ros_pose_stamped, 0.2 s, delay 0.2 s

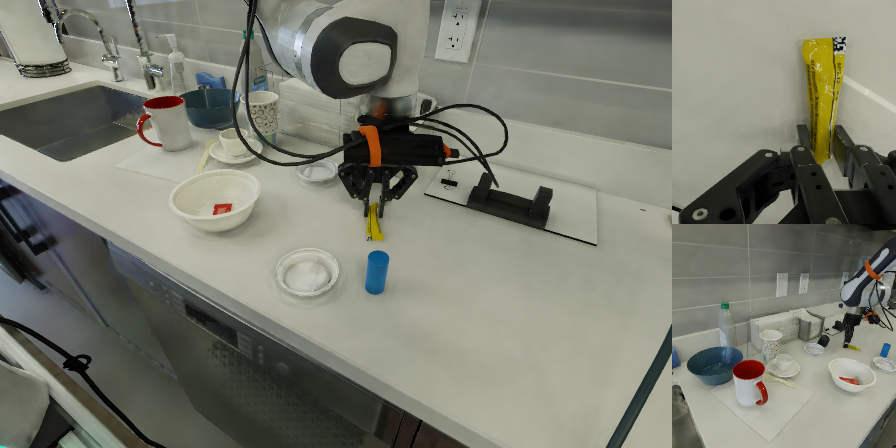R 544 -222 15, 0 0 -100, -49 87 0, 19. Camera 76 -417 383, 67 39 -63, 51 -86 1
pose: {position: {x: 0.5442, y: -0.2216, z: 0.0146}, orientation: {x: 0.251, y: -0.968, z: -0.002, w: 0.000}}
gripper: {position: 0.0193}

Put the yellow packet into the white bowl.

pose: {position: {x: 0.5185, y: -0.1863, z: 0.0642}, orientation: {x: 0.233, y: -0.973, z: -0.001, w: -0.002}}
gripper: {position: 0.0000}
